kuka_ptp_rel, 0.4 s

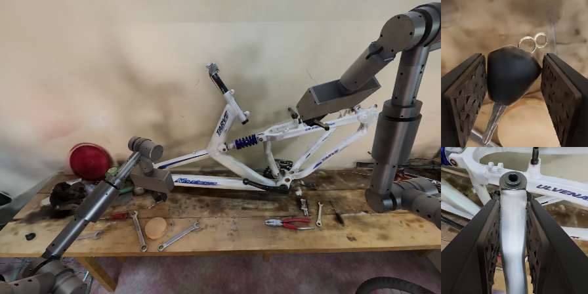R joints 155 -89 -76 -110 7 135 1, 581 -271 450, 60 -1 -80, 21 -96 17, 14. L joints 46 111 -88 -76 -7 104 -15, 605 259 78, 11 -3 -99, -27 -96 0, 35. Torso joints 412. Base. Head 0 35. Camera 77 -1 718, 81 0 -59, 0 -100 -1

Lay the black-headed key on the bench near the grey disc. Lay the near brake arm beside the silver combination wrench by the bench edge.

R: PTP_REL {A1 -18.43, A2 -6.79, A3 -0.45, A4 -16.89, A5 4.37, A6 -7.75, A7 1.77}
R: GRIP(0.0)
L: PTP_REL {A1 1.12, A2 -2.64, A3 -1.05, A4 -2.97, A5 -2.21, A6 1.99, A7 4.84}
L: GRIP(28.9)
